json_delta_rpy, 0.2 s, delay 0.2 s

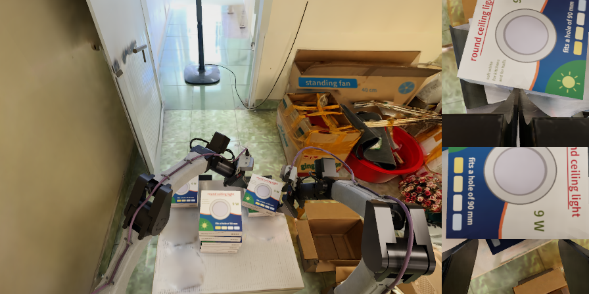R 357 -224 66, 29 75 -60, 92 -38 -2, 86. L 410 -96 79, -20 -86 -47, -98 22 1, 0. Camera -60 16 835, 66 -2 -75, -1 -100 2

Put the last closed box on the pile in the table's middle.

{"right": {"position": {"x": -0.8, "y": -2.7, "z": -1.3}, "rotation": {"roll": -0.4, "pitch": 0.1, "yaw": 0.0}, "grip": 1.00}, "left": {"position": {"x": 3.1, "y": 3.4, "z": -1.6}, "rotation": {"roll": 0.3, "pitch": -0.1, "yaw": 0.3}}}
